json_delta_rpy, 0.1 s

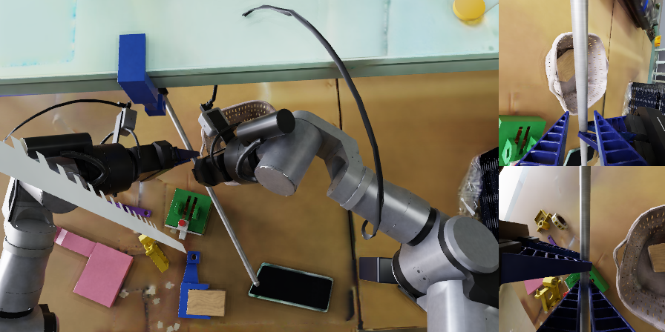R 432 104 167, 14 62 -77, 51 -71 -49, 12. L 459 125 175, 36 -66 -66, 12 -67 74, 35. Camera 253 2 924, 24 0 -97, 0 -100 0

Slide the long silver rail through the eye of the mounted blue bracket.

{"right": {"grip": 0.00}, "left": {"position": {"x": 0.2, "y": -0.1, "z": 1.2}, "rotation": {"roll": -0.2, "pitch": 0.0, "yaw": -0.1}, "grip": 0.00}}
